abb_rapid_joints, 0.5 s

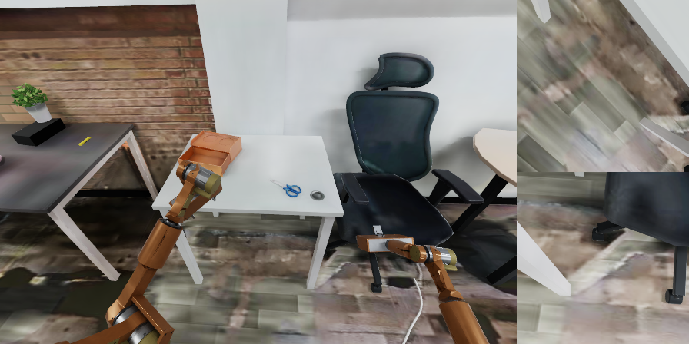R joints 116 -89 -69 -79 11 52 -8, 694 -418 -73, 67 1 -74, 3 -100 1, 84. L joints 32 113 -84 -82 22 108 -71, 684 218 122, 39 9 -92, 68 -70 22, 84. Base. Camera 163 -1 714, 77 3 -64, 2 -100 -2
T_ROB_R: MoveAbsJ [115.9,-89.0,-69.5,-79.0,10.8,51.5,-8.5], vmax, fine, tool0;
T_ROB_R: g_MoveTo 83.7;
T_ROB_L: MoveAbsJ [32.2,113.5,-84.3,-82.0,22.3,108.1,-70.9], vmax, fine, tool0;
T_ROB_L: g_MoveTo 83.9;
Set_base [0.0,0.0,0.0];

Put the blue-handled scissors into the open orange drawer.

T_ROB_L: MoveAbsJ [27.8,115.1,-83.2,-81.9,23.6,113.9,-75.7], vmax, fine, tool0;
T_ROB_L: g_MoveTo 83.0;
